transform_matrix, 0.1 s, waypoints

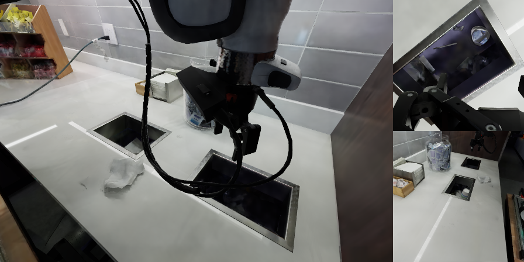R 511 -478 142, 4 2 -100, 57 82 4, 88. Camera 231 -575 399, 67 44 -60, 57 -82 3
matrix: -0.819 0.573 0.041 0.511 0.574 0.819 0.023 -0.478 -0.020 0.042 -0.999 0.142; gripper: 0.088

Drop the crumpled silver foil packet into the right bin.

matrix: -0.811 0.585 0.000 0.506 0.585 0.811 0.003 -0.484 0.002 0.002 -1.000 0.130
